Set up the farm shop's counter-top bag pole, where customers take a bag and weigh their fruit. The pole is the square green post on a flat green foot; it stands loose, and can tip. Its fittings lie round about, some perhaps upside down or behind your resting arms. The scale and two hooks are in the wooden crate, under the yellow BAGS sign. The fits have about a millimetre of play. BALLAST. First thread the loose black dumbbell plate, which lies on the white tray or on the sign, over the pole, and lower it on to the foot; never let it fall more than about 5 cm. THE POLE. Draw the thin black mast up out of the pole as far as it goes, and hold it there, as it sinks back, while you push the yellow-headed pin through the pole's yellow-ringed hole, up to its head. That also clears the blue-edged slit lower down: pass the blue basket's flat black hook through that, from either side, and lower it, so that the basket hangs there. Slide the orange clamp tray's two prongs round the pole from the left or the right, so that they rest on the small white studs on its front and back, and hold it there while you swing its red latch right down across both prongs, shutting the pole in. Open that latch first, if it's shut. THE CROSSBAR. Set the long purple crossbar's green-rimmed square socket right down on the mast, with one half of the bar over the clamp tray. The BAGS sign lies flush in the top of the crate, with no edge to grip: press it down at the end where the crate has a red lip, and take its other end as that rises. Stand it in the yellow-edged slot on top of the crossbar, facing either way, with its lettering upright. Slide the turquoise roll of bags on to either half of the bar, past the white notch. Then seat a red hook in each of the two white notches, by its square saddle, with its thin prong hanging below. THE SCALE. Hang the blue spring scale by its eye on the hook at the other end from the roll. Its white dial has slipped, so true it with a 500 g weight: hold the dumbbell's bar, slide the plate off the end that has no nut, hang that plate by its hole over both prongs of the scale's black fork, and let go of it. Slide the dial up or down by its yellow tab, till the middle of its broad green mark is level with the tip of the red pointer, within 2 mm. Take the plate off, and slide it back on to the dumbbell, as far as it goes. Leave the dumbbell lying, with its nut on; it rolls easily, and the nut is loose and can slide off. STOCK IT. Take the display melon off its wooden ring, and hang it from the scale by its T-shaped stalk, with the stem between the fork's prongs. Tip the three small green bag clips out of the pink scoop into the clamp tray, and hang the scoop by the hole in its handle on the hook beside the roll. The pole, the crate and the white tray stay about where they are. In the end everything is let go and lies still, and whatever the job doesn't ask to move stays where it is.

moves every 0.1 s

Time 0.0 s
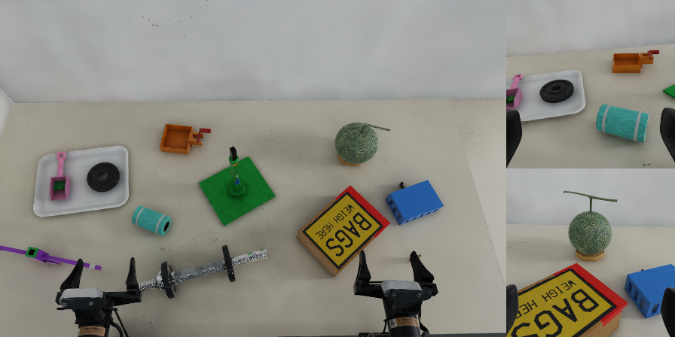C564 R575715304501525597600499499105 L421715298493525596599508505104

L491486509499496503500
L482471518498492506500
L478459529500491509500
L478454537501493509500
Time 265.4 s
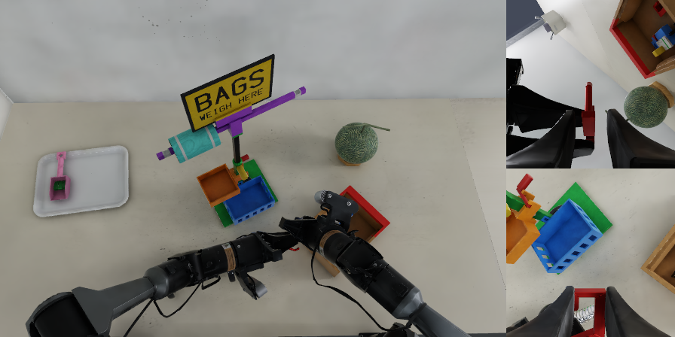C564 R527708318470580552589543484023 L522709311589528535459582539024

L507501502
L505500501
L503499500
hold
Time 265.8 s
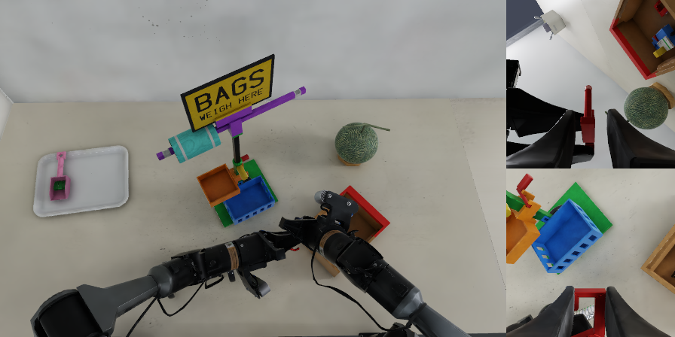C564 R527708318470580552589543484023 L524710311589528535459582539024

hold
L501498499501500500476
L501498499501500500476
L500499500501500500490
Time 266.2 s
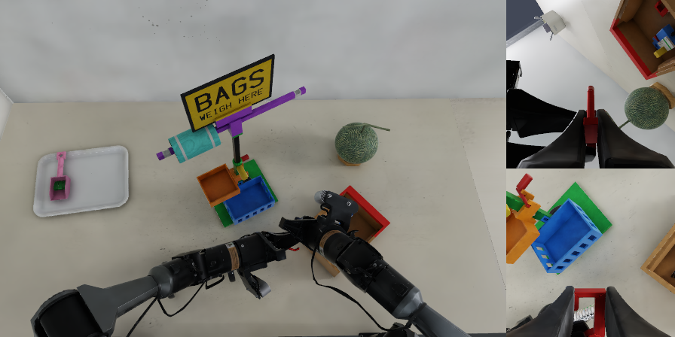C564 R527708318470580552589543484023 L524710311589528535459582540007

L500499500500500500493
L500499500500500500493
L500499500500500500493
R500500500500500500514
R500500500500500500509
R500500500500500500506
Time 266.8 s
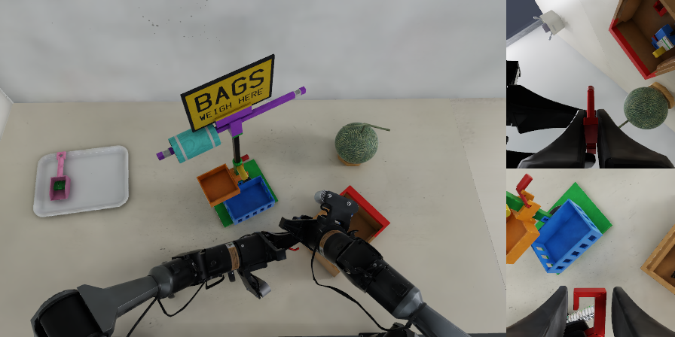C564 R527708318470580552589543484032 L524710311589529535458582539007

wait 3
R503493495
R505487491
R507483489
R506485492
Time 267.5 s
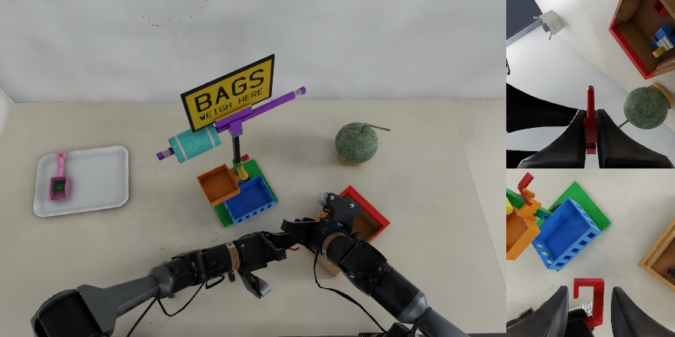C564 R528706316471580552589543484031 L524710311589529535458582539007

R505487493
R505488493
R505487493
R504487493
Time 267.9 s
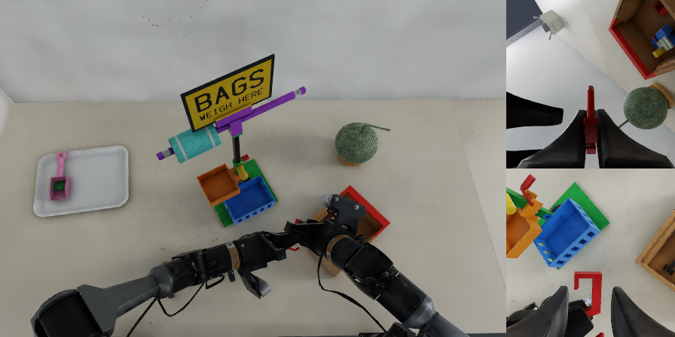C564 R529703314471580552589543484031 L524710311589529535458582539007

R504488493
R504488494
R504489494
R503491496
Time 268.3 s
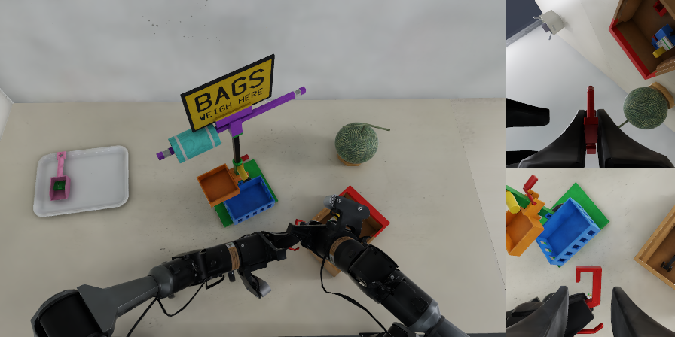C564 R530701313471580552589543485031 L524710311589529535458582539007

R502493497
R502495498
R502495498
R501495499
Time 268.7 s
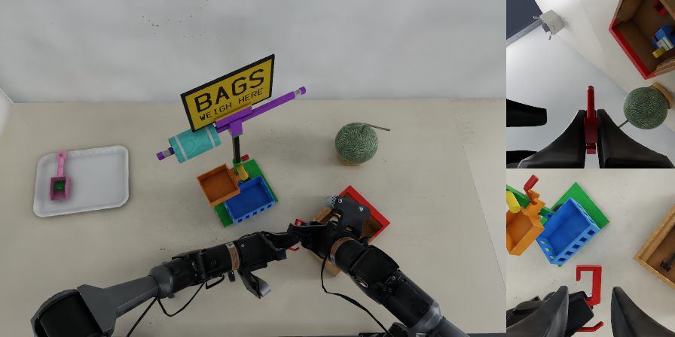C564 R530700312471580552589543485031 L524710311589529535458582539007

R501495499
R501496499
R501498499
hold
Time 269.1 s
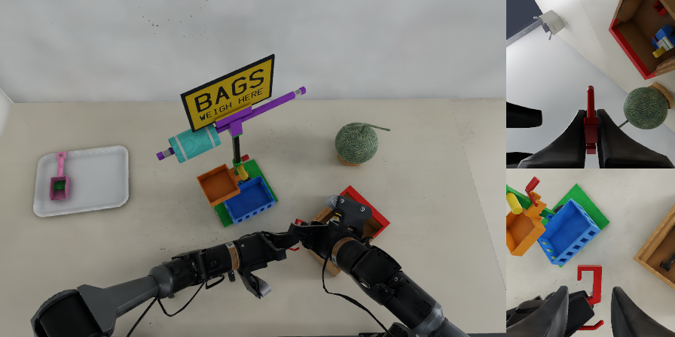C564 R531699312471580553589543484031 L524710311589529535458582539007

hold
hold
R502499500504498500500 L486497494496499498493
R504499499509496500500 L473494488492499496493
R505499500512494500500 L463494483488498496493
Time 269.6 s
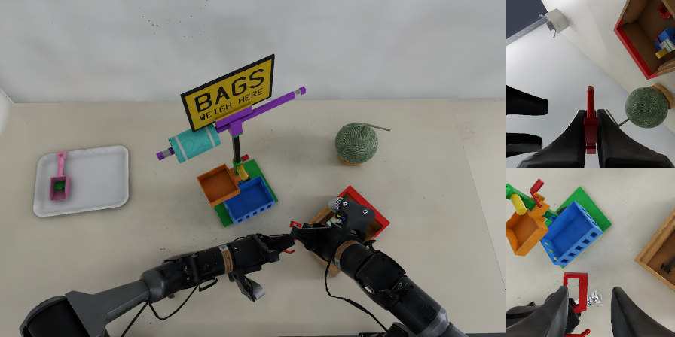C564 R532699311469577555589545488031 L519707309590527534461585536007

R504501502510495499500 L471499487490499497493
R502500502511494499500 L472496488491498496493
R502500501513493499500 L468491489492497494493
R502500501514492499500 L463486488491496493493
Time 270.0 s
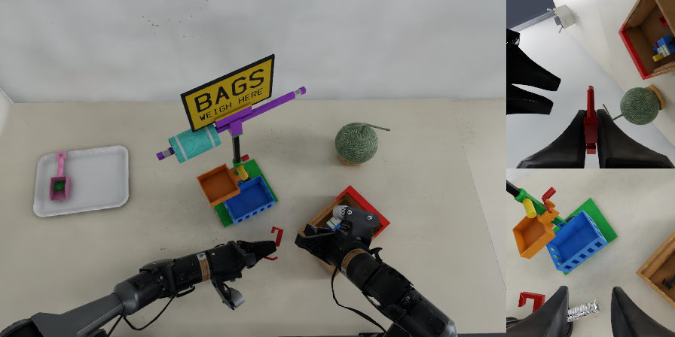C564 R533698311465570562589546499031 L510703304591523535467590527007

R501500502511494499500 L473491491493497495493
R499499501511494499540 L476488491494497493493
R498499499512493500540 L474483491494496491493
R498498499514492500538 L469478490494495489493
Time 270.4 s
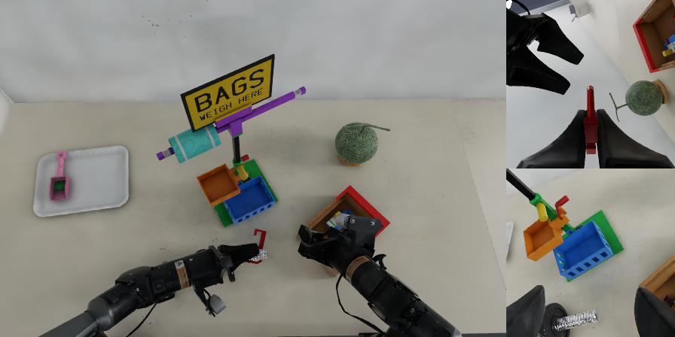C564 R533698311460562567588545510072 L501696301591516537475595521007

R498499500510494500518 L478485492495497493493
R497498499510494501506 L484483490495499492493
R496498498511493501500 L487477487495500491493
R496498497513491501500 L486470484494500488493
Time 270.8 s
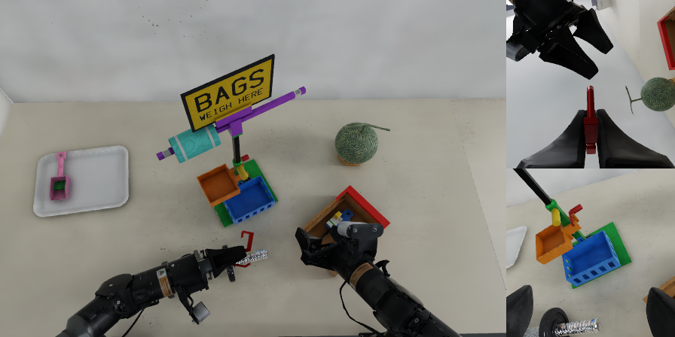C564 R533697310455554571587545521083 L496686297592506538486597518007

R496499498510493500500 L490481488495500492493
R494498496510493500500 L497481487494502492493
R493498496510492500500 L502477485493504492493
R492497494511491501500 L505470481493506491493
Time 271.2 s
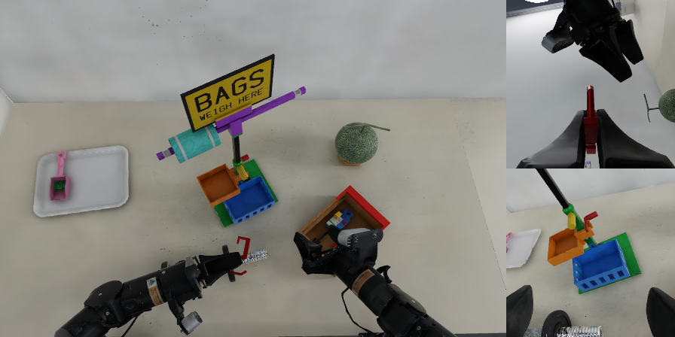C564 R531696309448546572584543533083 L495677291594497534498599514007

R492498495509492501500 L505476487495504493493
R490496493511491501500 L503490495496502497493
R487494490515488501500 L501500502
R483492486517485502500 L499502505497498501493
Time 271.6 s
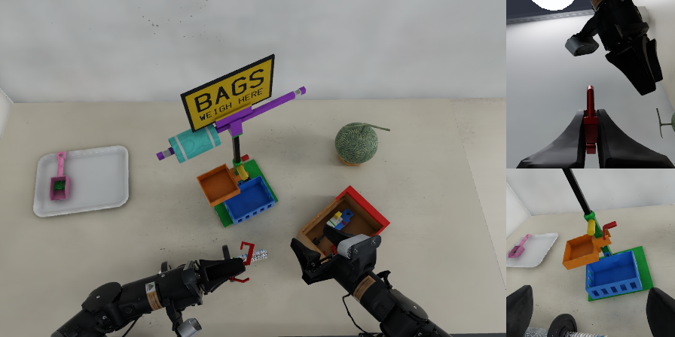C564 R529694307440535572579539547083 L496672288595493530504599511007

R479491483518483503500 L499503505
R477488480517482503500 L499503505
R476487478516481503500 L499503505
R476485478516482503500 L500502504
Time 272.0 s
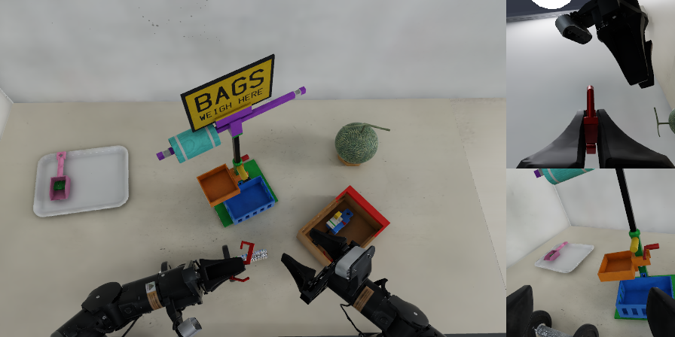C564 R522689301425519564566533568083 L496673289595494531503599510007

R475485477516481503500 L500501503
R476484477517481502500
R476484477516481501500
R476486478516481499500
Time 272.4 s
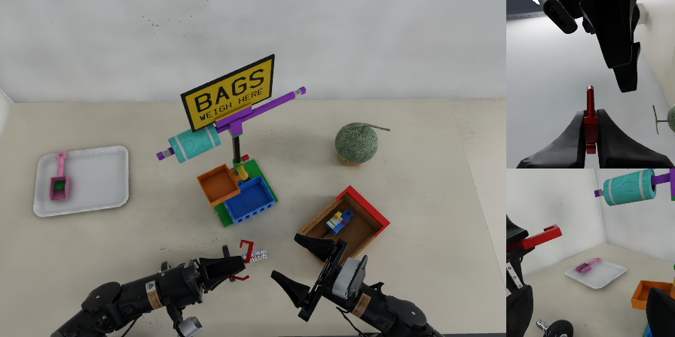C564 R515682294413504550550520584083 L496673289595495532502599510007

R478487480514482499500
R484489486509486500500
R486489489509488499500
R487490491509489498500
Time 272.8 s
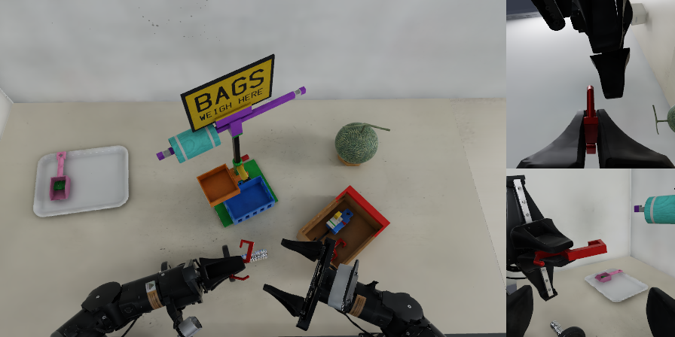C564 R510677289407499537536508593083 L496673289595495532502599510007

R488491492509489498500
R492495495506492498500
R493496498505493498500
R493497500505494497500
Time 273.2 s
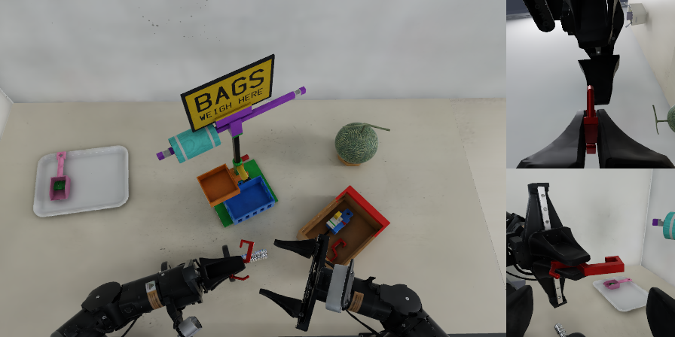C564 R508674288404498529529500596083 L496673289595495532502599510007

R492497502506495497500
R492497502506495497500
R492497502506495497500
R494498502505496497500
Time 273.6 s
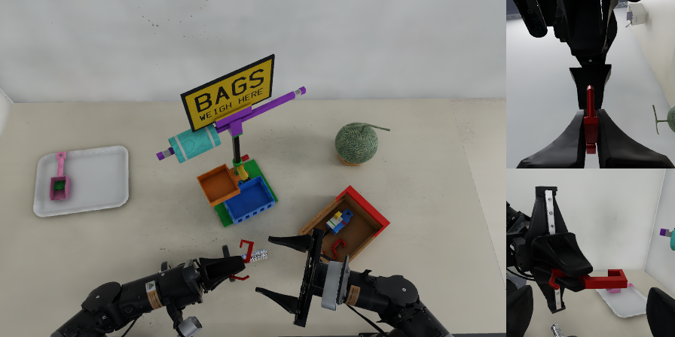C564 R505672288403498524524492597083 L496673289595495532502599510007

R496500501503497498500
R498502501
R498503501
R498503501
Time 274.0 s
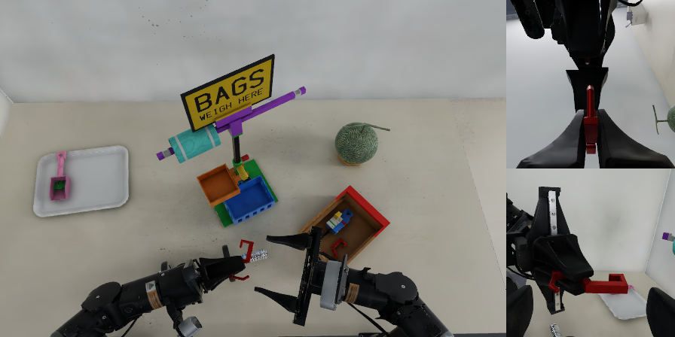C564 R505672288403499523523490597083 L496673289595495532502599510007

R499503500
R499502500
hold
hold
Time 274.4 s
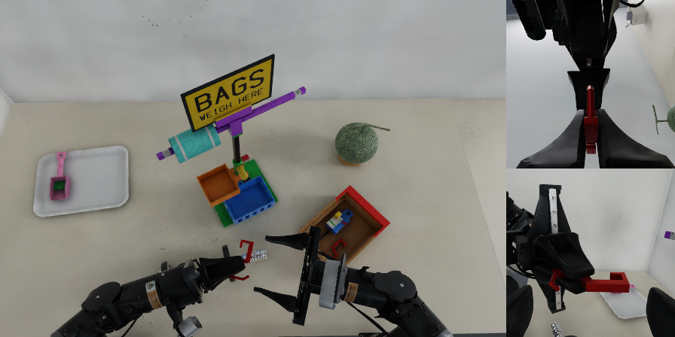C564 R504673288402499522522490597083 L496673289595495532502599510007

hold
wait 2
R493500501
R486500502
R482499504
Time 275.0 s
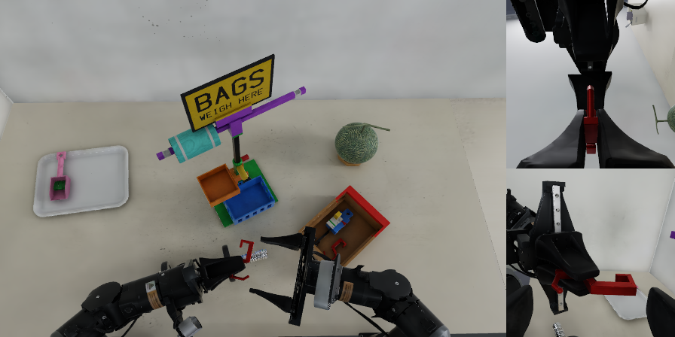C564 R502673288402500520520489597083 L496673289595495532502599510007

R481498507499503500500
R485499507499503500500
R490499506499503500500
R493499505
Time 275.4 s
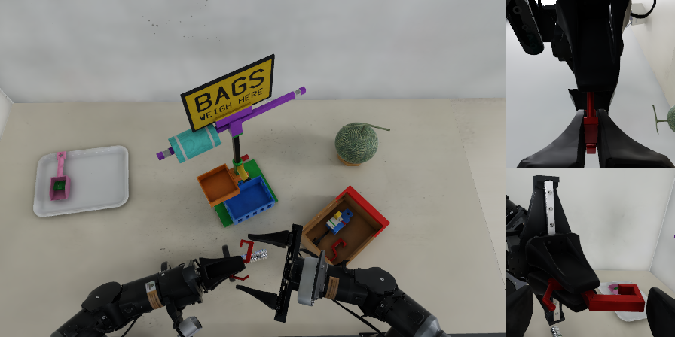C564 R497674290402501522522490597083 L496673289595495532502599510007

R494499504
R496498502
R498498502
R499499502
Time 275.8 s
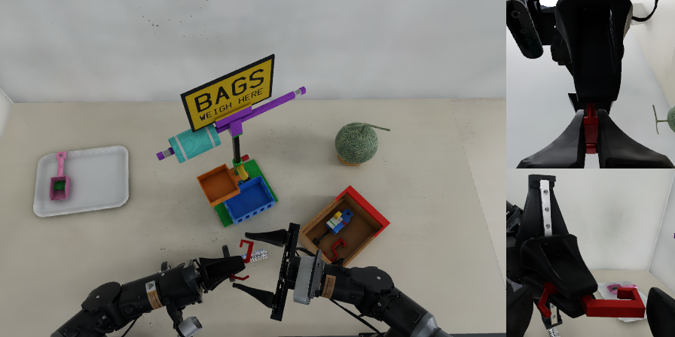C564 R495674290403501522522490597083 L496673289595495532502599510007

R499499502
R499499501500501501460
R500499501500501501460
R500499501500501500460
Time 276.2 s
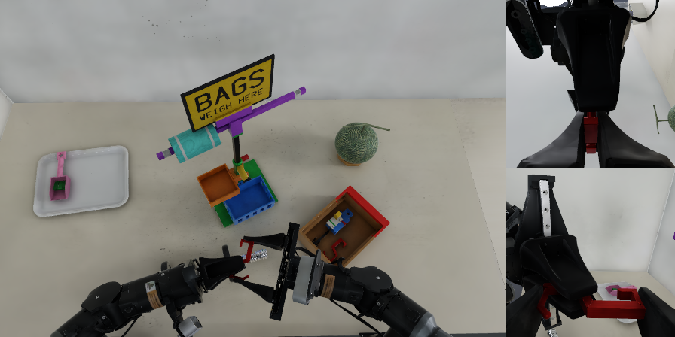C564 R495674290403500523522489597068 L496673289594494532502599510007

R500500501499501500460
R500500501499501500460
R500500501499500500460
L500501499501500500517
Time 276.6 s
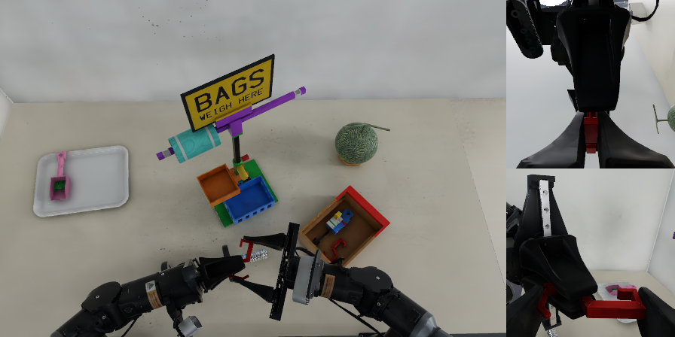C564 R495674290403501523523490597068 L496673289594494532502599510009

L500501499501500500517
L500501499501500500512
L500502498
L500502499
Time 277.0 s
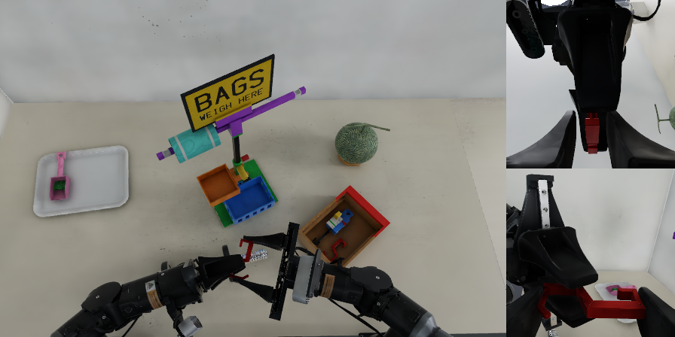C564 R495674290403500523523490597068 L496672289594494533503599511022

L500502499
L500502499
L491503497
L484503496
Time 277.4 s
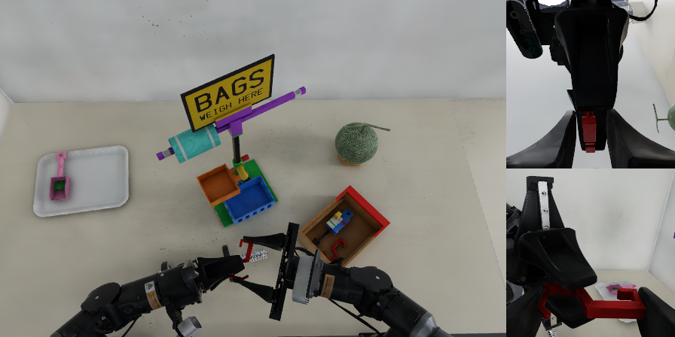C564 R495674290403501523522490597068 L495673289594494533502599510022

L481502494
L484500492
L488500492
L490500492
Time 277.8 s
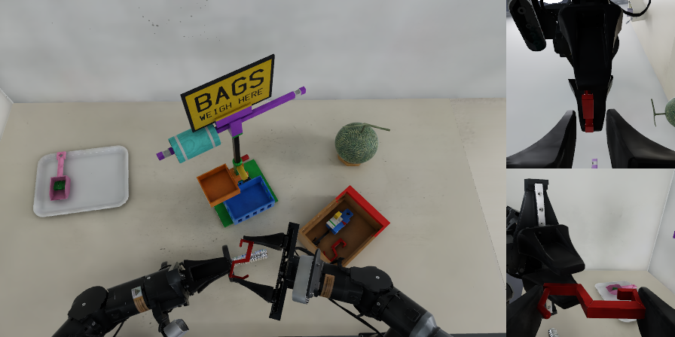C564 R495674291403501523523490597068 L489674288594494534503599510022

L491500493
L491501494
L491501494
L491501493
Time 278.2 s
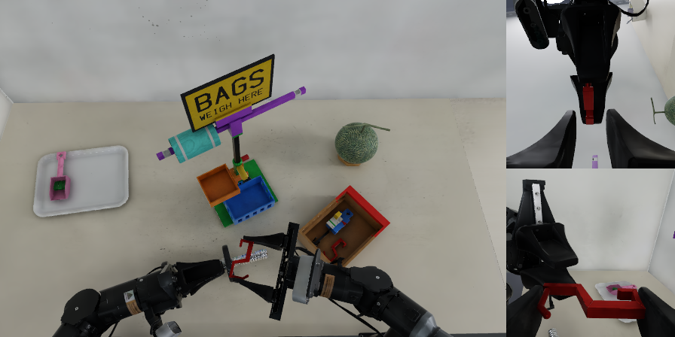C564 R495674290403501523522490597068 L486674287594493533503599511022

L494501494
L497501495
L499500496
L500501497
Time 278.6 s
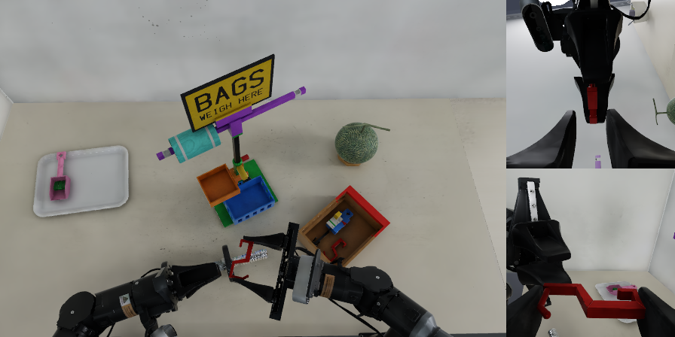C564 R495674290403501522522490597068 L485673286594493533504599512022

L500501498
hold
hold
hold
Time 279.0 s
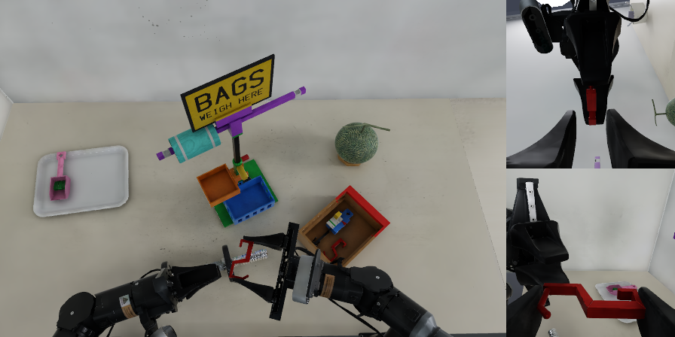C564 R495674290403501522522490597068 L485673285594493532503599512022

hold
hold
R507503509507505498490
R514505519513509495490
R518507526518513492490
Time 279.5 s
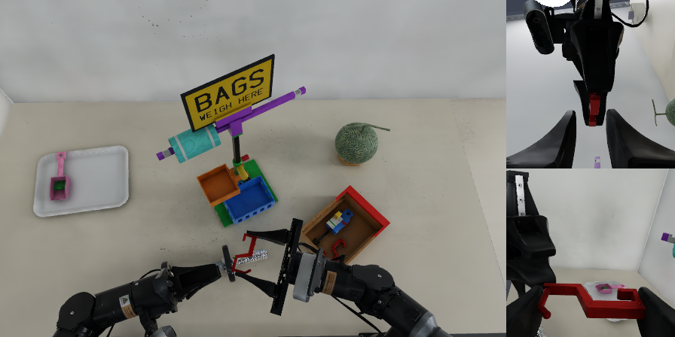C564 R497674294404501527527482595068 L485673285594493532503599512022

R520508528519514491490
R520509529520514489490
R521508531519514489490
R520507533519514488490
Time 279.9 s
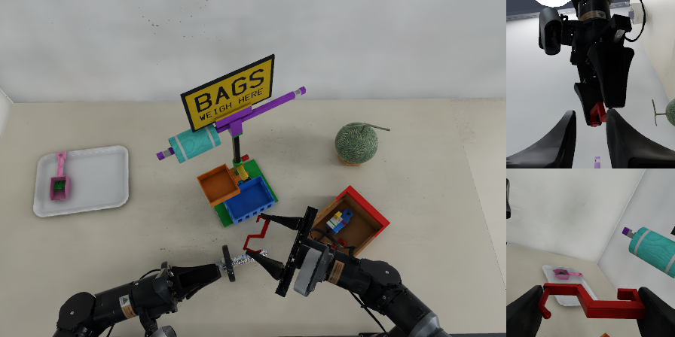C564 R503675304409502541536458583068 L485673285594493532503599512022

R520507534518514488490
R519505537518513487490
R518503539518513487490
R518500540518513486490
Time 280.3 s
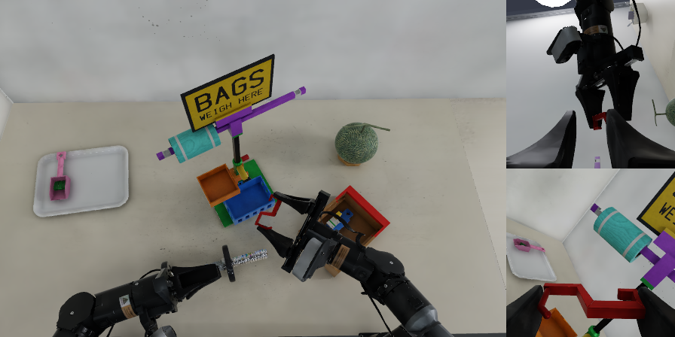C564 R508676316415504553539437567068 L485673285594493532503599512022

R517498541518513486490
R518496543518513486490
R519496544517513486490
R514498530511509490490
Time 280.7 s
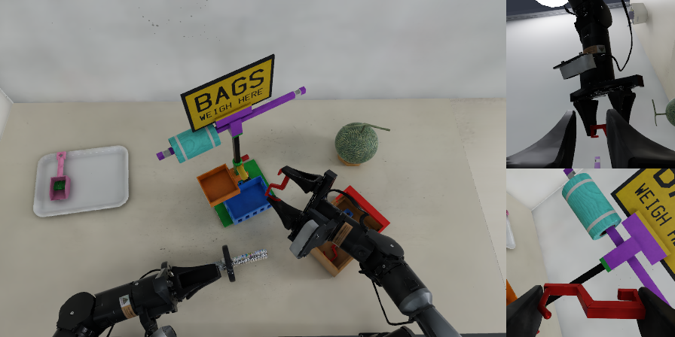C564 R513675329423504564535419548068 L485673285594493532503599512023

R514497530511509490490
R515496534512510489490
R513496528510509491490
R515496530510509490490
